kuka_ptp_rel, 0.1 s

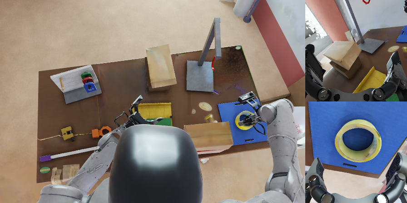R joints -40 -34 49 -66 -29 -29 74, 463 -470 77, 14 8 -99, 50 -87 0, 121. L joints 91 -72 -63 -109 101 -6 11, 422 19 247, 76 -63 13, -55 -74 -37, 121. Camera 74 -3 1224, 35 2 -93, 10 -99 1

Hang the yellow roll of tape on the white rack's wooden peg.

R: PTP_REL {A1 0.25, A2 0.04, A3 -0.30, A4 0.16, A5 0.09, A6 -0.03, A7 -0.12}
L: PTP_REL {A1 -0.35, A2 -0.39, A3 0.91, A4 1.21, A5 1.03, A6 0.85, A7 2.02}
